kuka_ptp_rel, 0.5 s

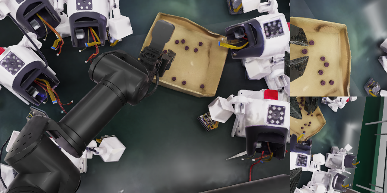R joints 19 -9 -26 -154 18 72 58, 378 -329 356, 78 22 -58, 28 -96 1, 95. L joints -40 6 -65 -56 47 34 15, 517 -76 43, 50 -35 -79, -57 -82 0, 23. Camera 169 44 996, 21 -4 -98, -16 -99 0

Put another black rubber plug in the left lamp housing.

L: PTP_REL {A1 0.03, A2 -2.36, A3 -1.07, A4 6.58, A5 -2.04, A6 -4.76, A7 -3.27}
L: GRIP(24.0)
